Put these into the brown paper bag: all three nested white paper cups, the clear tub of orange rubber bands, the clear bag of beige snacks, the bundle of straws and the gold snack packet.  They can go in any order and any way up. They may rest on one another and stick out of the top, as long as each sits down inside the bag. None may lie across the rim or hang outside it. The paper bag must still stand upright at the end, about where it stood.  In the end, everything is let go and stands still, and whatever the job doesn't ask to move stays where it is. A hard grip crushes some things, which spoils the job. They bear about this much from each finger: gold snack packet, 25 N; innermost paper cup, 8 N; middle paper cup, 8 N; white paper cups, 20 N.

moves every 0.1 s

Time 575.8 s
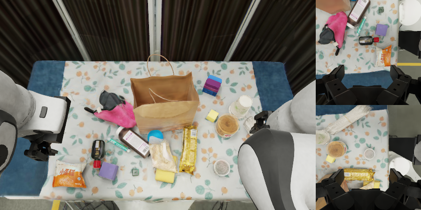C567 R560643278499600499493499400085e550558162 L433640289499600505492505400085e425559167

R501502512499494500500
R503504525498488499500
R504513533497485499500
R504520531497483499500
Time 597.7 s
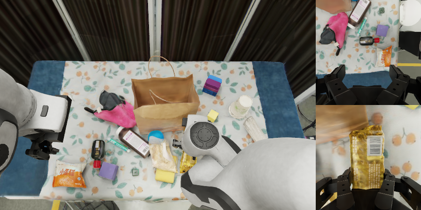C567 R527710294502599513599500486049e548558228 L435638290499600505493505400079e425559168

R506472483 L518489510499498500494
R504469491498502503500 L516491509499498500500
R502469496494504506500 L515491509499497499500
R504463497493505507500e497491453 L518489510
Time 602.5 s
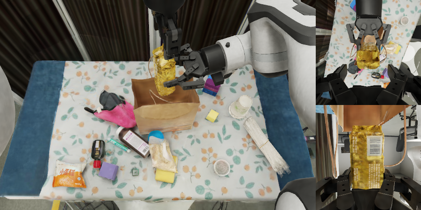C567 R501629328404514476525500403049e557563239 L503598328500600500524500403076e440555229

R501496500
R501496500
R501496500
R500496500
R500496500
R500497499
R500497499
R500497499
R500497499
R500497499
R501497499
R501498499
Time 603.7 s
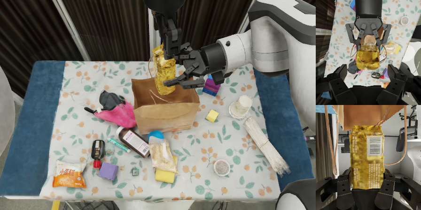C567 R501628328404514476525500403049e557563239 L503598328500600500524500403076e440555229

hold
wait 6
L500511499
L501520498
L501523498
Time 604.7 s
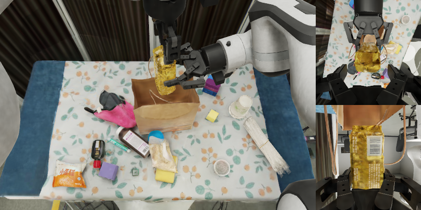C567 R501628328404514475525500403049e557563239 L503603328499600500524500403076e440555228

L501516499
L500510499
L501510500
L501510500
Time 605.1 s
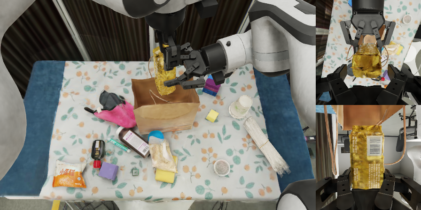C567 R501628328404514475525500403049e557563239 L503608327500600500525500403076e440555226

L501508500
L501506500
L501507500
L501508500
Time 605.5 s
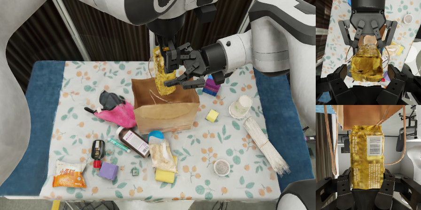C567 R501628328404514475525500403049e557563239 L503611327500600500525500403076e440554226

L500505500500500500475
L500501500500500500475
L500499500500500499480
L500499500500500499489
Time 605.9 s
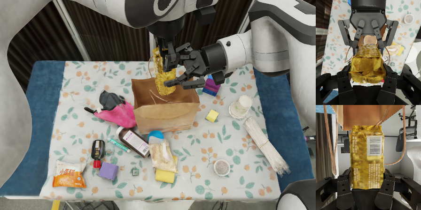C567 R501628328404514475525500403049e557563239 L503611328500600500525500403052e439554226

hold
hold
hold
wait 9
L500501500500500500506
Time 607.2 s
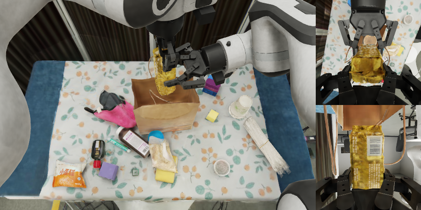C567 R501628328404514475525500403049e557563239 L503611327500600500525500403052e439554226

L500500499500500500506
L500500500
hold
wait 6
L500500500500500501493
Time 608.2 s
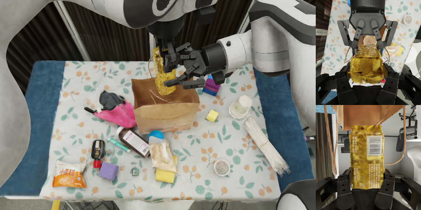C567 R501628328404514475525500403049e557563239 L503611327500600500525500403056e439554226

L500500500500500501493
L501500500500500500495
hold
hold
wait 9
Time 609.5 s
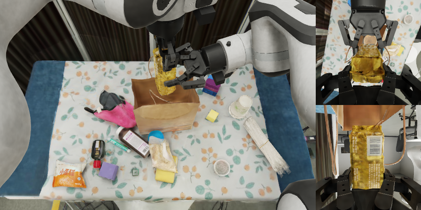C567 R501628328404514475525500403049e557563239 L503611327500600500525500403050e439554226

R499500500500500500521
R499500500500500500521
R500500500500500500518
R501501500500501500509 L498498501
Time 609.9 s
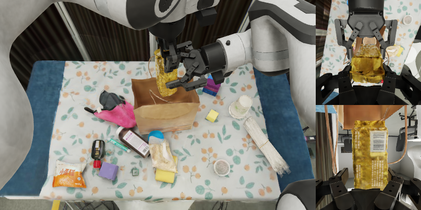C567 R501628328404514475525500403070e557563239 L504612327501600500525500403050e440554226

R501502499 L497497501
R501503499 L497499500
R501503498
R501503499
R501502499
R501502499
R501502499
R515500503
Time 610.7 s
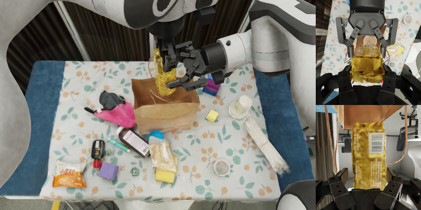C567 R501628328404514476524500403070e557563239 L503611327500600500525500403050e439554226

R530498506
R530498506
R527501505500498499484
R526503506501497497484
